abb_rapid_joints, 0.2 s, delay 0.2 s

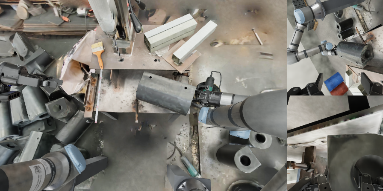R joints -100 -136 -126 3 150 105, 491 -302 93, 25 84 -49, -95 31 4, 51. L joints -47 -89 -111 -127 49 273, 390 252 396, 0 -91 -41, 44 37 -82, 78. Camera 213 -112 893, 30 8 -95, 10 -99 -5
T_ROB_R: MoveAbsJ [-100.5,-135.6,-126.3,2.9,150.3,105.0], vmax, fine, tool0;
T_ROB_R: g_MoveTo 50.9;
T_ROB_L: MoveAbsJ [-46.6,-88.7,-111.2,-127.3,48.7,272.6], vmax, fine, tool0;
T_ROB_L: g_MoveTo 77.6;

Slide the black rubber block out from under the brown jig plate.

T_ROB_R: MoveAbsJ [-101.9,-134.1,-127.3,2.2,151.0,104.5], vmax, fine, tool0;
T_ROB_R: g_MoveTo 9.0;
T_ROB_L: g_MoveTo 77.2;
